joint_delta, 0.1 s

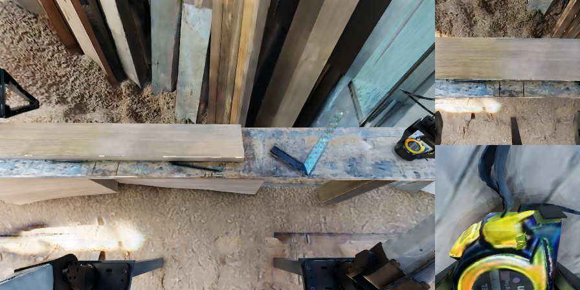R joints -42 134 111 -69 0 16, 332 -607 29, -2 2 -100, -84 -54 1, 63. L joints 13 77 99 -83 7 11, 277 355 314, 49 -1 -87, 0 -100 1, 98. Camera 62 -2 562, 47 -1 -88, -1 -100 0

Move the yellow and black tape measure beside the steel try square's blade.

R529443485463499530489
